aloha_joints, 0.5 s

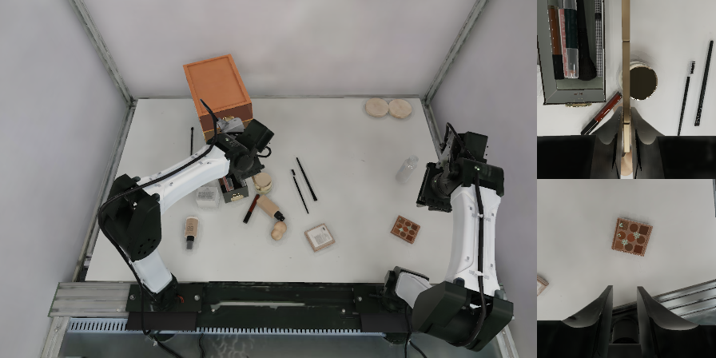R joints -19 63 64 -67 0 0, 202 -374 196, 40 -14 -91, -33 -94 0, 23. L joints -40 99 79 -44 -25 -58, 335 82 139, 58 6 -82, 36 -92 19, 6. Camera -171 12 940, 51 2 -86, 1 -100 -1
[-0.703, 1.729, 1.376, -0.764, -0.431, -1.020, 0.07, -0.330, 1.094, 1.126, -1.165, -0.001, 0.003, 0.27]

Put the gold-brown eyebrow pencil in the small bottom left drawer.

[-0.472, 1.687, 1.163, -0.487, -0.308, -0.778, 0.00, -0.330, 1.094, 1.126, -1.165, -0.001, 0.003, 0.27]
